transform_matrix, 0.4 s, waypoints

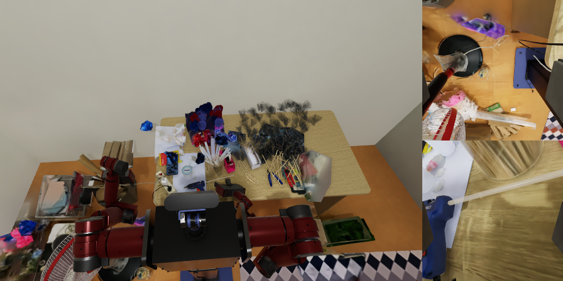R 377 -145 80, 66 40 -63, 14 -90 -41, 78. L 377 426 173, 0 -2 -100, -2 -100 2, 78. Camera -184 -43 1391, 57 -4 -82, -7 -100 -1
right matrix: 0.734 0.140 0.664 0.377 -0.187 -0.899 0.396 -0.145 0.653 -0.414 -0.634 0.080; gripper: 0.078
left matrix: 1.000 -0.022 -0.005 0.377 -0.023 -1.000 -0.019 0.426 -0.004 0.019 -1.000 0.173; gripper: 0.078

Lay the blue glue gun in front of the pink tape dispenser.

right matrix: 0.879 0.300 0.371 0.355 0.148 -0.911 0.386 -0.014 0.454 -0.284 -0.845 0.096
